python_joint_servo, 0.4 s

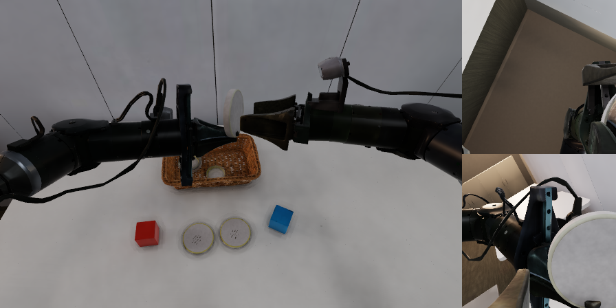R joints 17 80 -61 91 56 -78, 309 -39 418, 30 95 -11, 83 -31 -47, 99. L joints -18 87 -60 -93 60 -4, 303 7 380, 18 -97 -16, 47 -5 88, 3. Camera 5 16 688, 64 -3 -77, -5 -100 0
right.servo_j([0.288, 1.398, -1.066, 1.582, 0.974, -1.356])
right.gripper.move(0.099)
left.servo_j([-0.319, 1.521, -1.056, -1.629, 1.046, -0.068])
left.gripper.move(0.003)

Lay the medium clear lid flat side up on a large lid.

right.servo_j([0.352, 1.428, -1.093, 1.590, 0.893, -1.347])
right.gripper.move(0.100)
left.servo_j([-0.319, 1.521, -1.056, -1.628, 1.046, -0.068])
left.gripper.move(0.000)
